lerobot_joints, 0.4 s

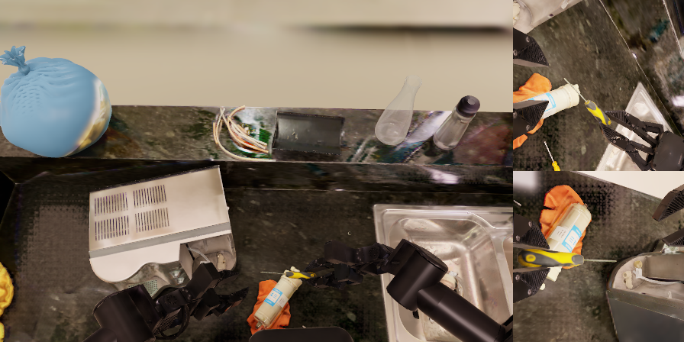R joints -29 -55 47 -121 -18 39 50, 356 -76 158, 2 64 -77, 100 -4 -1, 22. L joints 23 64 0 -148 52 46 -3, 315 117 208, 43 -60 -67, -79 -61 4, 42. Camera 45 44 1298, 49 3 -87, 3 -100 -2
{"right_j1.pos": -28.8, "right_j2.pos": -54.7, "right_j3.pos": 47.5, "right_j4.pos": -121.4, "right_j5.pos": -17.6, "right_j6.pos": 39.1, "right_j7.pos": 50.5, "right_grip.pos": 21, "left_j1.pos": 23.0, "left_j2.pos": 63.7, "left_j3.pos": 0.0, "left_j4.pos": -147.8, "left_j5.pos": 52.2, "left_j6.pos": 46.0, "left_j7.pos": -2.8, "left_grip.pos": 40}

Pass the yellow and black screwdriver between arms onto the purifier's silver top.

{"right_j1.pos": -36.7, "right_j2.pos": -50.5, "right_j3.pos": 51.6, "right_j4.pos": -124.8, "right_j5.pos": -14.1, "right_j6.pos": 41.2, "right_j7.pos": 60.5, "right_grip.pos": 0, "left_j1.pos": 2.9, "left_j2.pos": 65.3, "left_j3.pos": -15.9, "left_j4.pos": -143.7, "left_j5.pos": 42.8, "left_j6.pos": 44.6, "left_j7.pos": -21.4, "left_grip.pos": 41}
